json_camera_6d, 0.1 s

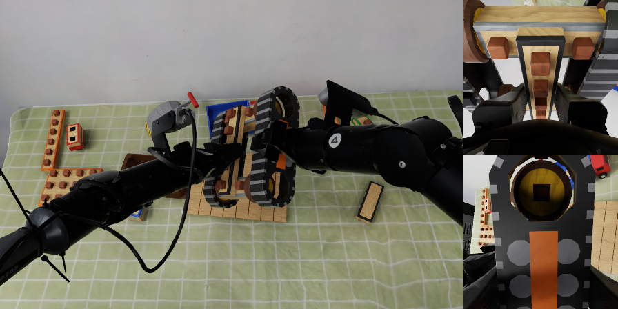R 68 -11 531, -52 -2 85, 83 22 51, 63. L -4 -5 585, 78 -29 56, -55 13 83, 31. Camera 711, -5 -54 -84
{"right": {"position": [0.068, -0.011, 0.531], "rotation": [0.197, -0.975, 0.102, 0.828, 0.221, 0.515], "gripper": 0.063}, "left": {"position": [-0.004, -0.005, 0.585], "rotation": [0.314, 0.948, 0.055, -0.546, 0.133, 0.827], "gripper": 0.031}}

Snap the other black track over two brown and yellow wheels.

{"right": {"position": [0.068, -0.012, 0.530], "rotation": [0.216, -0.971, 0.107, 0.834, 0.240, 0.498], "gripper": 0.050}, "left": {"position": [-0.004, -0.005, 0.585], "rotation": [0.314, 0.948, 0.056, -0.545, 0.132, 0.828], "gripper": 0.018}}
